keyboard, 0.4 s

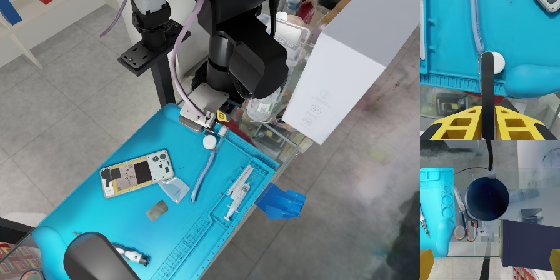R -373 247 -100, 38 86 -33, -66 0 -75, 94. L 22 451 289, -5 99 -12, -87 1 50, 9. Camera 560, 1 89 45, 100 -1 0

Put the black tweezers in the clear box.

L> a13 r7 w43 q11 x4
